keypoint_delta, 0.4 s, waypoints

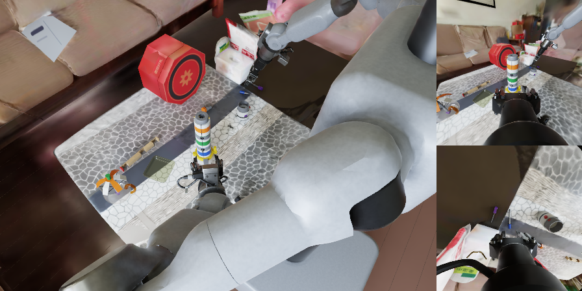R 134 925 1013, -35 93 11, -31 -1 -95, 34. L -41 799 522, -11 47 87, 99 1 12, 57. Camera 992, 0 82 58, 100 0 0

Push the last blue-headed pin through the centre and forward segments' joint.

R486552506498499497500499506 L500500500504499501495499500
